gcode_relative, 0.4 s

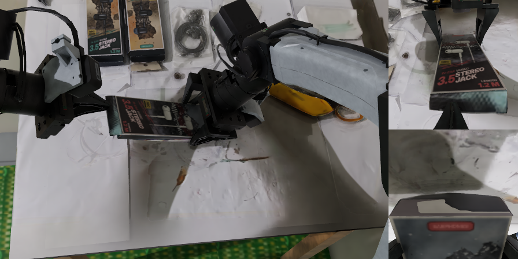R 301 -42 56, -13 55 -83, -98 -20 2, 70. L 288 103 150, 15 -78 -60, -98 -20 1, 0. Camera 5 -2 713, 39 -6 -92, -3 -100 5

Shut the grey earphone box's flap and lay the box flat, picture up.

T1 G91 G1 X0.0 Y-0.4 Z0.1 A0.0 B-0.1 C0.1 S65.8
T2 G91 G1 X1.4 Y-4.7 Z-5.1 A0.1 B-0.1 C-0.1 S0.0
